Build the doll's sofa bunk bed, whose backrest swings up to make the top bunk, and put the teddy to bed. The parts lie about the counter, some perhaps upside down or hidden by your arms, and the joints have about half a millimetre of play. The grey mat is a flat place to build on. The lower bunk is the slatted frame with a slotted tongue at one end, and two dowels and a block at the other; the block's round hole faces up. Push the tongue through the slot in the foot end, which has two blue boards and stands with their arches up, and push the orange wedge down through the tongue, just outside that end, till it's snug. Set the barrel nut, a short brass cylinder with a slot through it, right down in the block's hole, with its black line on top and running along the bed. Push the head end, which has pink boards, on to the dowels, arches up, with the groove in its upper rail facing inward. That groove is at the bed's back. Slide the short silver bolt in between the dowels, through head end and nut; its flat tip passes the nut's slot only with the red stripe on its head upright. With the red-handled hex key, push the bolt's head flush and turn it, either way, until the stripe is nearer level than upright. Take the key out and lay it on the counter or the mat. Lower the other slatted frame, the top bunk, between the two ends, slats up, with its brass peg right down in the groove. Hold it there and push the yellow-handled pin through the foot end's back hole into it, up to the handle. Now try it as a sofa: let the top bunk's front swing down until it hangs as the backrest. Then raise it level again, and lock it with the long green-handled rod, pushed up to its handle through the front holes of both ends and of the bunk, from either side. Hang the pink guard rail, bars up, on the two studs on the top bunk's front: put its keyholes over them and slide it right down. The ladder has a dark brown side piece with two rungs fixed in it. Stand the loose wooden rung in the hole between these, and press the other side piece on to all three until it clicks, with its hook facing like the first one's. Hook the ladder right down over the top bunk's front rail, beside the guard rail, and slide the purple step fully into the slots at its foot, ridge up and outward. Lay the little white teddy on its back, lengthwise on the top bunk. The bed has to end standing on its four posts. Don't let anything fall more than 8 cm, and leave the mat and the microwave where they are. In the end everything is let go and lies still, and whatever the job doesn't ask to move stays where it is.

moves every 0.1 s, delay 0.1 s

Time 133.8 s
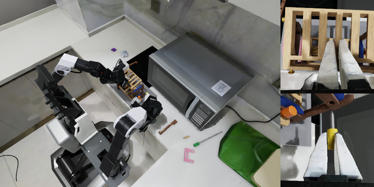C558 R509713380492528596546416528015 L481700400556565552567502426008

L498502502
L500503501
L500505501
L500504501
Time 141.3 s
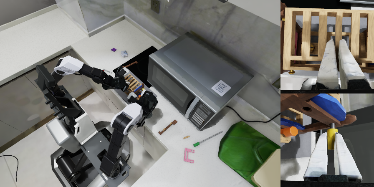C558 R504713387491530595546417531015 L481714401556564553568502426008

R504500500500496500490
R504501500
R503501499
R502501499
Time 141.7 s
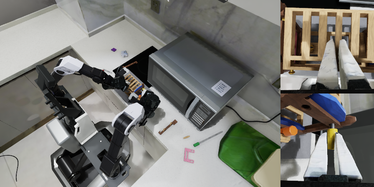C558 R504713387487530594544417533015 L481714401556564552568501426008

R502501499
R502501499
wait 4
R499500502
R497500503
R495499504
R495500505
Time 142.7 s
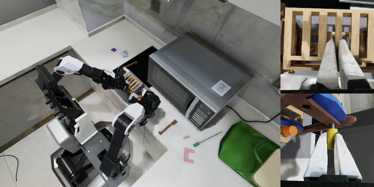C558 R505713387487530594544416533015 L481714401556564553568501427008

R494500505
R494499506
R494500505
R495500503
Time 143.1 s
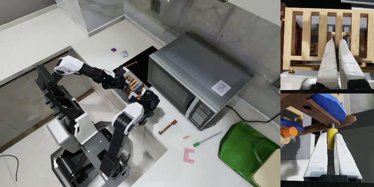C558 R504713388488530594544416533015 L481714402555564553569501427008

R495500502 L501500498
R496500502 L501499498
R496500502 L501500498
R496500502 L501500498
R496500502 L501500498
R500500500 L501500498
